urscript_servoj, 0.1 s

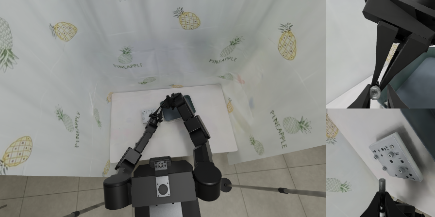R joints -47 9 30 -61 -89 -53 74, 547 -38 140, 0 78 -63, -54 -52 -65, 6. L joints 19 -6 -39 79 -3 6 -3, 526 -27 140, 87 -50 -1, -47 -81 -35, 19. Camera 30 -17 1292, 40 -2 -92, -10 -100 -2
servoj([-0.8196, 0.1647, 0.5294, -1.0652, -1.5532, -0.9327, 1.2830]) # right
rq_move(240) # right
servoj([0.3403, -0.1121, -0.6886, 1.3722, -0.0575, 0.1045, -0.0481]) # left
rq_move(207) # left

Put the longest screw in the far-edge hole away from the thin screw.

servoj([-0.8218, 0.1657, 0.5356, -1.0583, -1.5529, -0.9270, 1.2884]) # right
rq_move(255) # right
servoj([0.3436, -0.1159, -0.6870, 1.3742, -0.0536, 0.1015, -0.0495]) # left
rq_move(222) # left
